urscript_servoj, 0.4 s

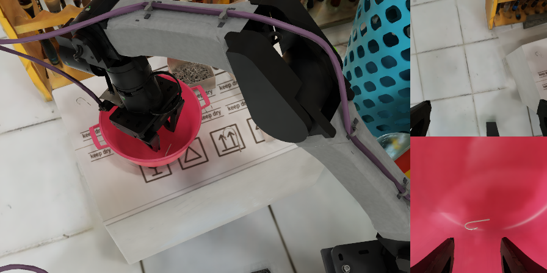R joints 52 140 118 -82 -1 4, 249 18 46, -16 -19 -97, 74 -67 0, 38. L joints 12 74 91 -79 5 11, 271 353 314, 47 1 -88, -1 -100 -1, 90. Camera -117 -4 714, 47 -6 -88, -14 -99 0
servoj([0.9107, 2.4394, 2.0586, -1.4397, -0.0160, 0.0778]) # right
rq_move(146) # right
servoj([0.2083, 1.2883, 1.5810, -1.3852, 0.0905, 0.2004]) # left
rq_move(0) # left

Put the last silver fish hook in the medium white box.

servoj([0.9127, 2.3948, 1.8741, -1.2675, -0.0155, 0.0890]) # right
rq_move(148) # right
